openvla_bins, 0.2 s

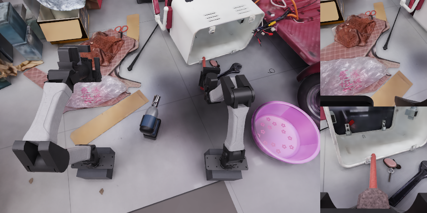R 289 -172 1134, 11 -67 74, 99 8 -8, 43. L -310 -135 814, 2 -36 93, 100 2 -2, 74. Camera 1013, 1 -46 -89

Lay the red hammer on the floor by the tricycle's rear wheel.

130 135 130 124 130 129 0 128 128 128 128 128 128 254
